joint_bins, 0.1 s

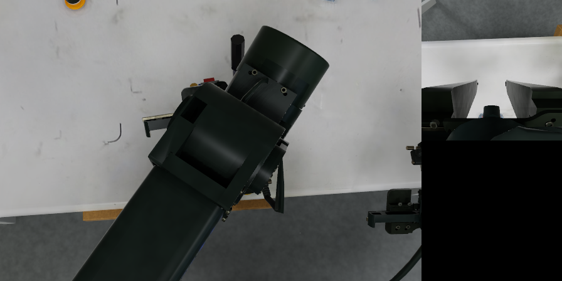R joints -1 82 45 -28 0 -2, 317 -257 151, 42 0 -91, 0 100 -1, 41. L joints -35 120 117 -66 -20 141, 432 21 270, 48 8 -87, 14 -99 -1, 12. Camera 261 33 759, 24 -1 -97, -2 -100 0

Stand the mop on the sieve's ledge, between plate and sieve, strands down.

128 128 128 128 128 128 127 128 127 125 130 128 128 0
